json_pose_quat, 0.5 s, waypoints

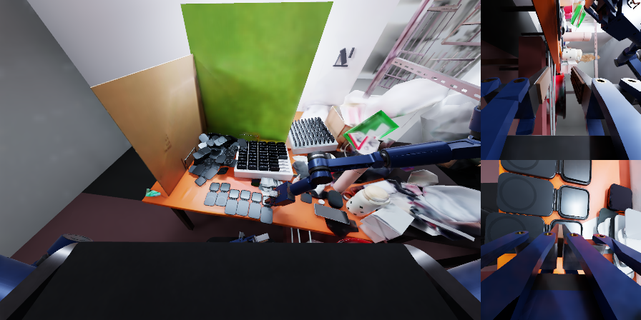R 342 -139 21, 19 39 -90, 97 -19 12, 0. L 176 -107 6, 28 -96 0, 0 0 100, 29. Base. Camera 21 -1 682, 68 1 -73, 1 -100 0
{"right": {"position": [0.342, -0.139, 0.021], "rotation": [0.090, -0.745, -0.630, -0.201], "gripper": 0.000}, "left": {"position": [0.176, -0.107, 0.006], "rotation": [0.701, 0.699, 0.099, 0.101], "gripper": 0.029}, "base": [0.000, 0.000, 0.000]}

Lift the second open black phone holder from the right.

{"right": {"position": [0.336, -0.138, 0.020], "rotation": [0.091, -0.744, -0.630, -0.202]}, "left": {"gripper": 0.030}}
